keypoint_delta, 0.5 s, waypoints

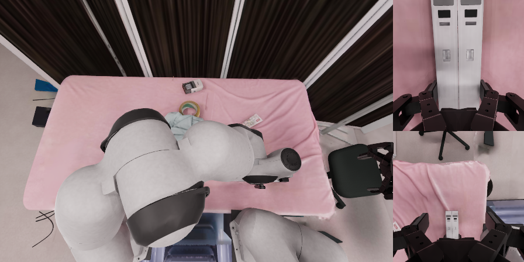R 510 536 75, 1 100 1, -2 1 -100, 85. L 267 838 111, -4 100 0, -2 0 -100, 58. Camera 858, 0 93 36, 100 0 0

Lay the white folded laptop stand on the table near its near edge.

R501499500499500499499500499 L511507500507501540504500460
